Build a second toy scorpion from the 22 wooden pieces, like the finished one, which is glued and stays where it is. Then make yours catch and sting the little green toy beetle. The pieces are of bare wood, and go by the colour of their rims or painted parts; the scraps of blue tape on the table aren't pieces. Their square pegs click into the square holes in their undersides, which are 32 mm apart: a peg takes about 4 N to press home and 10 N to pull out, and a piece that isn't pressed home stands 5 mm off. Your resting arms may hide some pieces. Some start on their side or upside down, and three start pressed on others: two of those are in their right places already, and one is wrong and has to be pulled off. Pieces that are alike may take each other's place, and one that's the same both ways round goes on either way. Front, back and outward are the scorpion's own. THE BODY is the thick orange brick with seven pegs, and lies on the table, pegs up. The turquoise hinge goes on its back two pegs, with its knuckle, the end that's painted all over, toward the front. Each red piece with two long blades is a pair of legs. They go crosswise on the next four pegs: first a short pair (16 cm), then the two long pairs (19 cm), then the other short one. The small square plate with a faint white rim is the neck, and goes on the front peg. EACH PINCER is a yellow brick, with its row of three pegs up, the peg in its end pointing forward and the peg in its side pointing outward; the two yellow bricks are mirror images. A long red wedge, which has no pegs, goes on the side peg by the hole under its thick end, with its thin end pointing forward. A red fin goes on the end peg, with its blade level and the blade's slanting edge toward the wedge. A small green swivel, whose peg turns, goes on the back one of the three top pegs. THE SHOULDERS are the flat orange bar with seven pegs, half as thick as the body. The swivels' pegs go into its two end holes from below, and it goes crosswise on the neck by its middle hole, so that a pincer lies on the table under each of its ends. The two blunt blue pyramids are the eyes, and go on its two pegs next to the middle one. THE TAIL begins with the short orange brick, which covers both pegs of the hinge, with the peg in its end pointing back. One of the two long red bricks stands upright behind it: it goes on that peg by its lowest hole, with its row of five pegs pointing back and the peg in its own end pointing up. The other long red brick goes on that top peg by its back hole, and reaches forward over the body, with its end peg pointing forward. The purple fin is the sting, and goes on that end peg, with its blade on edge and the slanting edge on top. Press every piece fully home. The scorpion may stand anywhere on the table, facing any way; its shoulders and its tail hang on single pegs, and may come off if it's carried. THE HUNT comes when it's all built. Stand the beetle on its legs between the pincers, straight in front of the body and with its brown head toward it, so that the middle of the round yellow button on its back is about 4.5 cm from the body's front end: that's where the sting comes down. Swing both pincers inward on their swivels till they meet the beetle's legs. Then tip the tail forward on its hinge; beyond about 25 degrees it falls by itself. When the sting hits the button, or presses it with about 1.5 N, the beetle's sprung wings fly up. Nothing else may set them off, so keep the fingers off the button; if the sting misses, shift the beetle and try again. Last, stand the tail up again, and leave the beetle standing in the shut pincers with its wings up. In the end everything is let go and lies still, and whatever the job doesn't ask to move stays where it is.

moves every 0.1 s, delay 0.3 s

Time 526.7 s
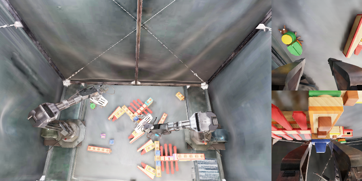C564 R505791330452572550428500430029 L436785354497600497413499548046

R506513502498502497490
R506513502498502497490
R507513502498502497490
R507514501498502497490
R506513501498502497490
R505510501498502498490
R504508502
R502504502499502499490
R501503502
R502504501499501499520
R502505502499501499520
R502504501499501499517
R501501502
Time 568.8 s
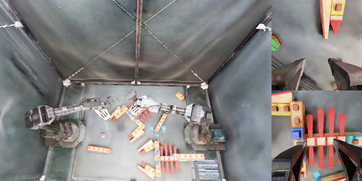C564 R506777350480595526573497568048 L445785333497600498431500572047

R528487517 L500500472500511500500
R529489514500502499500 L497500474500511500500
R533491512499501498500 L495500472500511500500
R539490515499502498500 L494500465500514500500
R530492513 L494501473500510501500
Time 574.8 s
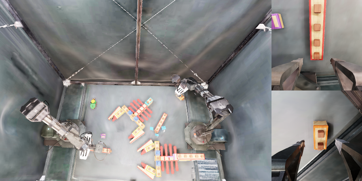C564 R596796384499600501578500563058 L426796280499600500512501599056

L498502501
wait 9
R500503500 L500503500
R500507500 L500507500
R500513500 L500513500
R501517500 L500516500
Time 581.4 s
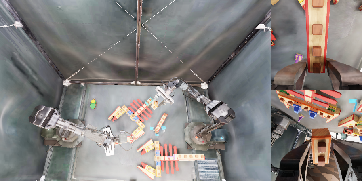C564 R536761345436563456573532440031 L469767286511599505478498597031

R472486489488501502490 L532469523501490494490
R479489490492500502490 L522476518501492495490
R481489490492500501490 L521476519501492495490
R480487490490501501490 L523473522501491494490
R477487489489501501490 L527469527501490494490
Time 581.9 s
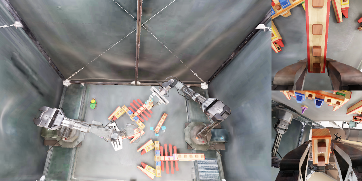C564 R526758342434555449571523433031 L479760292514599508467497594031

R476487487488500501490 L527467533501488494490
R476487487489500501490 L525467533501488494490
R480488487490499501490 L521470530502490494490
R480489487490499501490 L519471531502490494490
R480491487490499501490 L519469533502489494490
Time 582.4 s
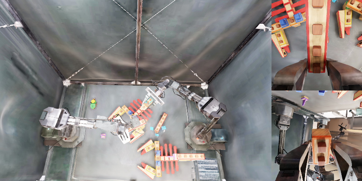C564 R518754339433547443569513429031 L489752301517598511455497589031

R484493489492499501490 L514473529501490494490
R486498490493499501490 L513472531502490494490
R486504490492499501490 L513471532502490494490
R490511491494499500490 L513471536502489494490
R493512493497499501490 L511474538502488494490
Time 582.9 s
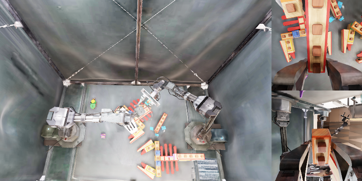C564 R511753335432538437569503428031 L497743314519597516443498582031

R497507495 L506479526502492495490
R499508495 L505487522502494495490
R499508494 L506492520501495495490
R499506495 L505491517501496495490
R499504495 L503494516501496496490
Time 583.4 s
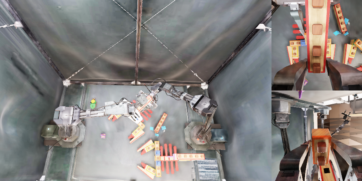C564 R508758334432535435569500428031 L502739325520596521433498574031

R499501495 L503496511501497496490
R499501494 L503499509501498496490
R499500494 L500497507501499497490
R499500494 L499497507
R499498495 L499497507
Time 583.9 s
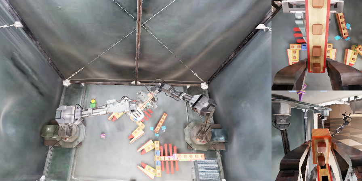C564 R508761334432535436569500427031 L504741329522595522431499572031

R499497494 L500498508501498497490
R499497494 L499496507
R499497494 L499496507
R499497494 L499496506
R500497494 L499494506
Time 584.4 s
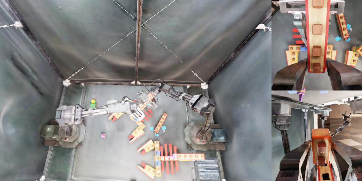C564 R508761334432535436569499427031 L505744330522595522431499572031

R500498496 L498492506
R500498497 L497491506
R500498498 L497491506
R500498498 L497491506
R501498498 L498491506
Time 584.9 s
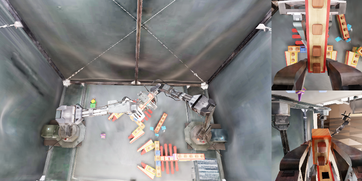C564 R508761333432535435569499428031 L505745330522595522431499572031

R500498498 L498491506
R500498498 L498490506
R500498499 L498491505
R500498497 L498491506
R500498498 L498491506
R500498498 L497490506
R500498498 L498490506
R500498499 L498490506
R500498498 L498490505
R500498497 L497489506
R500499498 L497489506
R500498498 L497489506
R501498498 L497491506
R500498499 L498491504
R500498499 L499491502
R500498499 L499491501
R500498498 L499491501
R500498499 L498491500
R500498499 L498490501
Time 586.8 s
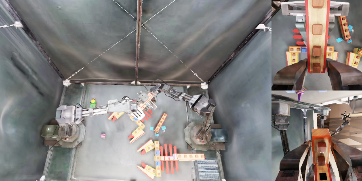C564 R508761333433535435569499428031 L505745331522595523430499571031

R500498499 L498492502
R500498499 L499493503
L499494503500500499490
R500498499 L499494504
R500498499 L499495503
R500498499 L500495501
R500498499 L501496500
R500498499 L500495501
R500498499 L500496499
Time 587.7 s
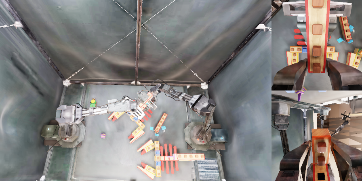C564 R508761333433535435569499428031 L505746332521595523429499571031

R500498499 L500496500
R500499498 L500495501
L500495500
L500496500
R500498499 L500494499
L500494500
L500495500
L500494500
L500496500
L500495500
L500495500
L500496499
L500495500
L500496500
L500496500
L500495500
L500495500
L500496500
L500494500
L500496500
L500496500
L500496500
L500496499
L501497497
L501497497
L500497497
L501497499
L501497498
L500497498
L500496499
L501497498
L501496498
L501497498
L500497498
L500497498
L501497498
L501497498
L501497498
L501497498
L500497498
L500497498
L500497497
L500497499
L500497499
L500495499
L500497498
L500497499
L501497498
L500497498
L500496498
L500497497
L500496498
L501497497
L501497497
L501497497
L501497497
L500498496
L501497497
L501497497
L501497497
L500497497
L500496497
L501497497
L500497498
L500497498
L500497498
L500498498
L501497497
L500497498
L501497499
L500497499
L500497499
L500496499
L500497499
L501497498
L500498499
L500497499
L500497499
L500498500
L500498500
L501499500
L500499500500500500490
L500500501
L501501500
L501501501500500501490
L501502500
L501504501
L502502501
L502502500
L501502501
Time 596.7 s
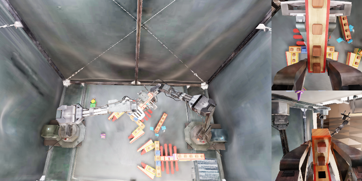C564 R508761333433535435569499428031 L505746332521595523430499571031

L501502500
L501502501
L501503501
L501502501
L501502501
L501502500
L501502500
L502503500
L501503500
L501502501
L501502501
L501502501
L501502501
L501502501
L501502501
L501502500
L501502501
L501502501
L501502500
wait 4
R499498500 L500504502500500501490
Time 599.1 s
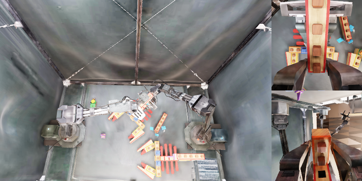C564 R508761332433535434570499428031 L505747332521595523430498571031

R498494497500500501490 L500506503500500502490
R498492497 L500509504
R498490497500500502490 L500511503502499502490
R497488496 L500511504500499503490
R497486496500499503490 L501514505499499505490
R497486496500499503490 L500514505497500503490
R496484495500500504490 L500514506497501501490
R495483495500499504490 L498514505499501500490
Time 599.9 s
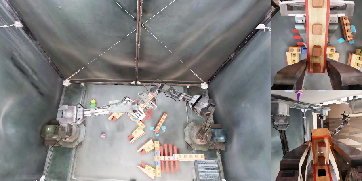C564 R508761333433535435570499428031 L506748332520595523429497571031

R495484495500500504490 L497516504501500500490
R495483494499499504490 L497515501501499502490
R495483495500499504490 L497514499500499505490
R495483494500499505490 L498512500500499505490
R496483494500499505490 L498512503500499505490
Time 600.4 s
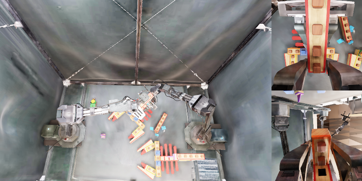C564 R508762333433536435569498428031 L506749333522595522430500571031

R496483494500499504490 L499511503500499504490
R496483494499499504490 L499511502500499504490
R495483495500499504490 L498511502500500503490
R496483494499499504490 L498511502499500503490
R495482495500499505490 L498512502499500503490
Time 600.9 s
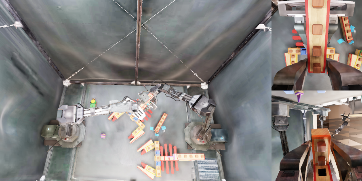C564 R508762333433536435569499428031 L506749333521595523429499571031

R496483495499499504490 L498512502500499503490
R495482495499499504490 L498512502500499503490
R496483495499499504490 L498512502499500503490
R496483495500499504490 L498511503499500503490
R495482495500500505490 L498512502500500504490
R495483494499499504490 L498511503500499503490
R495482495500499505490 L498512503499499503490
R495482495500499505490 L498512502499500503490
R495483496500500505490 L498512503499500503490
R495483495499500504490 L498512503500499503490
R495483495499499504490 L498512503500499503490
R496483495500499504490 L498512502499500503490
R495483495500499505490 L498512502499500503490
R495483495499499505490 L498510502500499503490
R496483495499499504490 L498512502500499503490
R496483495499499504490 L498513502499500504490
R495483495500499505490 L498512503499500503490
R495483496500499505490 L498512502499500503490
R495483495500499504490 L498512502500499503490
R495483496500500504490 L498511502500499503490
R496485496499499504490 L498510502499500503490
R497489496499499503490 L498506502
R497490496500500503490 L498504502500500502490
R498493498 L499501502
R499496499500500502490 L498500501500500501490
R500499499499500501490 L499497501
R500500499 L500497500500500499490
R502502500499500500490 L500495499
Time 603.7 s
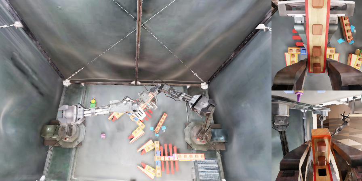C564 R508762333433536435570499428030 L506749333520595523429498571031

R502503500 L500495500
R502504500500500499490 L500494500
R502505500 L500494501
R502504500 L500494501
R502505500 L500494501
R502505501 L500495501
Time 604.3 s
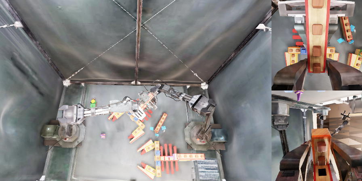C564 R508761332433535435569499428030 L506749332520595522429498571031

R502504500 L500494501
R502505500 L500495501
R502504500 L500494501
R502505501 L500494501
R502505501 L500495501
R502504501 L500495501
R502504501 L500494500
R502504501 L500495501
R502503501 L500495501
R502504500 L500494501
R502504501 L500495501
R502503500 L500495500
R502503501 L500495501
R501504501 L500495501
R502503501 L500495501
R502503501 L500495501
R502503501 L500495500
R502503501 L500495501
R501504501 L500495501
R501503501 L500496500
R500500501 L501497499
R500500500500500500490 L501499500
R500497500 L500501500
L500500500500500499517
L500500501500500499517
R499498500 L500500500500500500514
R498497500
R498497500
R499498500
R499497500
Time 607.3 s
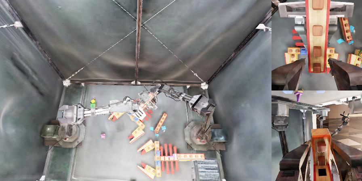C564 R508762332433536434570499428030 L506749332521595523429499571046

R498497501 L498497499
R498497500 L497492497
R499498500 L496482496
R498497500 L495477493
R499498500501499502490 L493468490
R499498499502498502490 L492462486
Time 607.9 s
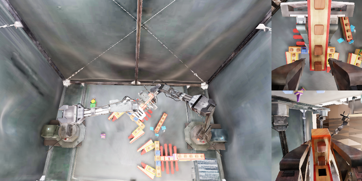C564 R508762332433536434570499428030 L506747332520595523429498570046

L494471489
R500498499504498503490 L491482480500505500500
R500499499506496504490 L488487469500508501500
R499498499505497504490 L489490472500507501500
R500497499508495505490 L487502469500509501500
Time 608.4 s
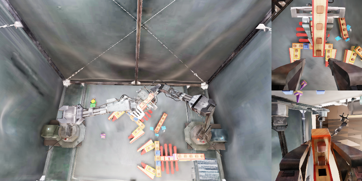C564 R509762332434536434571500429030 L503736329520595523429498570046

R500498498511493507490 L485511468500510501500
R499497498508494506490 L488510475500508501500
R499497498510493506490 L488512474500508501500
R501498497514490508490 L486516474500508501500
R502500497517488509490 L484519474500508501500
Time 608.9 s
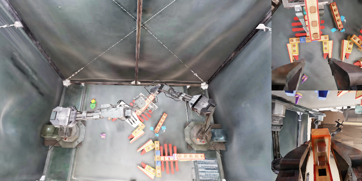C564 R510764332436540434575511435030 L498733318522595520437498578046

R502499498518487510490 L486522476499507501500
R502499499518486510490 L490525485500504501500
R502499499518486510490 L493526491
R502500500518486510490 L496525494
R503499500518485510490 L498521496
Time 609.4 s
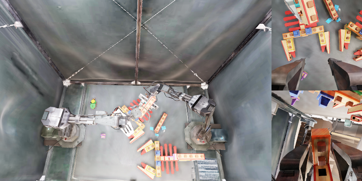C564 R512767332443548434582530451030 L493739308524595518446498584046

R503499502517485510490 L498517497
R503498502517485510490 L499515498
R503498503517484510490 L499510498
R502498503517484510490 L498508498
R502496504517484510490 L498506498
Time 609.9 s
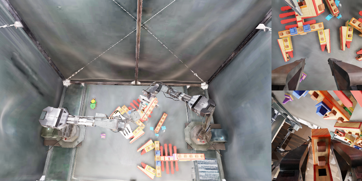C564 R515771333450558436585549479030 L492747307525595518446498584046

R503498504517483510490 L498505498
R502496505516483510490 L498504497
R501496506516483510490 L499505498
R501496506516482509490 L499503498
R502496507516482509490 L499503498
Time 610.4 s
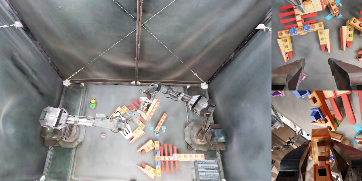C564 R518774335459568439579560512030 L492748307524595518446498584046

R501496507515482509490 L500503498
R502496508515482509490 L499503498
R501495508515482509490 L499503498
R501495509515482508490 L499503498
R501494509515481508490 L499503498
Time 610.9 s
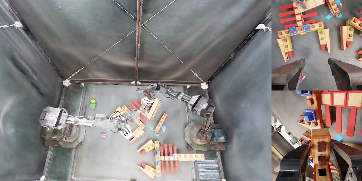C564 R521777338466576445565561545030 L492748307524595518446498584046

R501494509515481508490 L499503498
R500493510514480508490 L499503498
R500492511514481508490 L499504498
R499492512514480507490 L499503498
R499492512514480506490 L499503498
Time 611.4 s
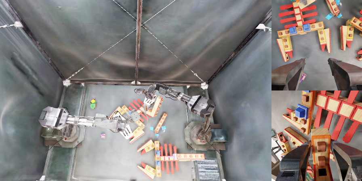C564 R524779342475585453541553574030 L491748307524595518446498584046

R499491511513480506490 L499503498
R500492512513480506490 L500503498
R500492512513480505490 L500503498
R499491513513480505490 L500503499
R499490514513480505490 L499502497
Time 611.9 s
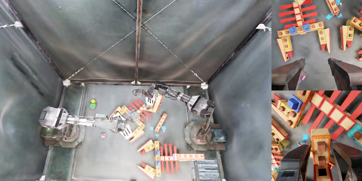C564 R526779347481590461516541590030 L491748307524595518446498584046

R498489513512479505490 L499503499
R499489514512479504490 L499503499
R498488514512479504490 L500503498
R498488514512480503490 L500502498
R498489513511481503490 L499503498
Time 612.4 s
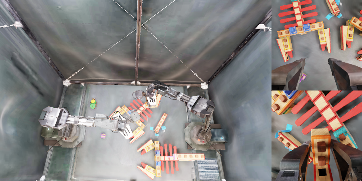C564 R528780352488595472485526595030 L491748307524595518446498584046

R497489512510482502490 L499503498
R497489512510482502490 L500502499
R497489512509483502490 L499503499
R497491511509485502490 L500503498
R496492510508486502490 L499502498
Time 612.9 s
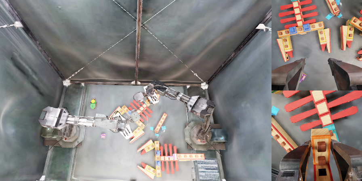C564 R530779358494598483458513590030 L491748307524595518446498584046

R496494509507487502490 L499504498
R496496508506488501490 L499502498
R495498507506490501490 L500503499
R495504505505493502490 L500502498
R495508502503496502490 L500502498
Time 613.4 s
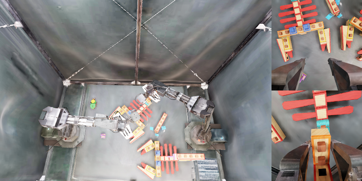C564 R531779362498600492439505579030 L491748307524595518446498584046

R497510500502497501490 L499503499
R497508499 L499503498
R497507499 L499502498
R497508498 L500502498
R497508498 L500503498
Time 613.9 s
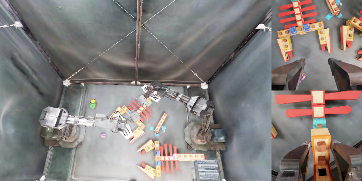C564 R530781364497600497434500575030 L491748307524595518446498584046

R497507498 L499504498
R497505498 L500503498
R497506498 L499504498
R497505497 L499503498
R497503497 L499503498
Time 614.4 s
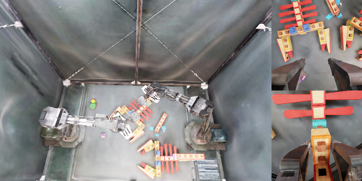C564 R530784364497600497433500575030 L491748307524595518446498584046

R497501498 L499502499
R498501498 L499503498
R497500498 L499502499
R497500498 L499503498
R497500497 L499502498
R497499498 L499503498
R497500498 L499503498
R497500498 L499503498
R497499498 L499502498
R497499499 L499502498
R497500499 L500503499
R497500498 L499503500
R497500499 L500502499
R497500498 L500503499
R497500498 L500502499
R497500498 L500503499
R497499498 L499502499
R497499498 L500502499
R496500497 L500503499
R497500498 L500503499
R497499498 L500503499
R498500499 L500502499
R498500499 L500502499
R497501500 L499503499
R496503499 L500502499
R496504499 L499503499
R497504499 L500502500
R498503499 L500502499
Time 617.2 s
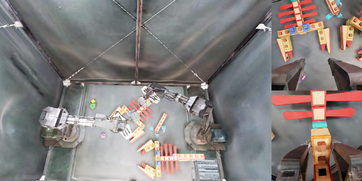C564 R530786364497600497433500574030 L491748306524595518446498584046

R498501499 L500502499
R499501498 L500502499
hold
hold
L500502500
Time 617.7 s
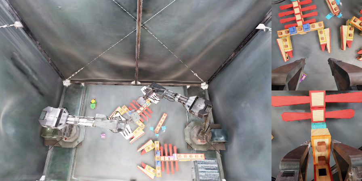C564 R529787364497600497432500574030 L491748306524595518446498584046

L500502499
L500502499
L500502500
hold
L499502499
L500502499
hold
hold
hold
L500502499
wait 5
R501500502499501500490
R502500503
R502500503
R501500503
R502500503
R502499503
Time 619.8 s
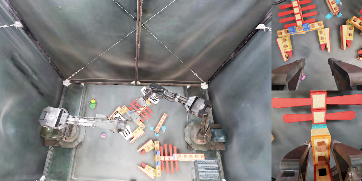C564 R529787363497600496433501574030 L491749306524595518446498584046

R501500504
R501500504
R501499503
R501499504
R502499504
R501499503
R501499503
R502499503
R501499504
R501499504
R501499504
R501499504
R501499504
R501499503
R501499503
R501499503
R500499503
R500499503
R500499503
R500499502
R500499502
R500499503
R500498504
R501499504
R500499504
R500499503
R500499503
R500499503
R499498503
R500498504
R500499503
R499498503
R500498503
R500499503
R500499504
R500498503
R499498503
R500498503
R500499503
R500498503
R500499503
R500498503
R499498503
R500498503
R500499503
R500499503
R499498503
R500499503
R499499503
R499498504
R499498504
R498498505502500501490
R498499504
R499500504
R500500503
R500500502
R501501502500500500490
R501502502
